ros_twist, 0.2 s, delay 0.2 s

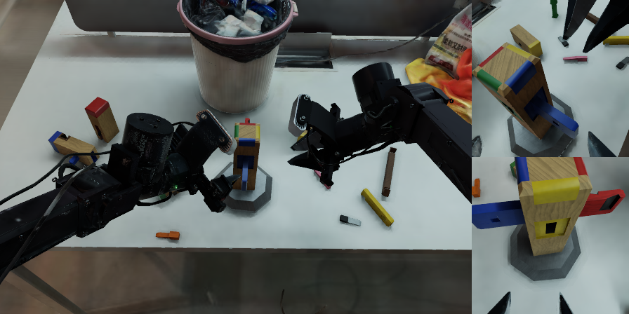R 405 -88 169, 12 68 -72, 98 -20 -3, 31. L 358 48 199, 59 -62 -52, -76 -64 -10, 71. Camera -2 12 716, 58 2 -81, 6 -100 2

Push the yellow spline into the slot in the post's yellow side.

right_twist: {linear: {x: -0.036, y: -0.140, z: -0.071}, angular: {x: 0.01, y: 0.01, z: -0.52}}
right_gripper: {position: 0.030}
left_twist: {linear: {x: 0.055, y: -0.004, z: 0.023}, angular: {x: 0.12, y: 0.09, z: -0.43}}
left_gripper: {position: 0.072}
